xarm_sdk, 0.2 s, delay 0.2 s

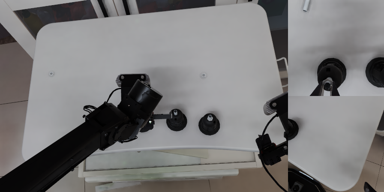R 240 -179 115, 52 25 -81, 44 -90 0, 84. L 293 143 78, 47 2 -88, 2 -100 -1, 11. Camera 0 11 849, 40 14 -90, 5 -99 -13
right.set_servo_cartesian([240.4, -178.6, 114.9, 179.8, -35.4, 26.3])
right.set_gripper_position(815)
left.set_servo_cartesian([293.1, 142.7, 77.9, -179.5, -28.1, 1.2])
left.set_gripper_position(110)

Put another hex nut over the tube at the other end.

right.set_gripper_position(826)
left.set_servo_cartesian([293.1, 142.6, 69.6, -179.5, -28.1, 1.1])
left.set_gripper_position(0)
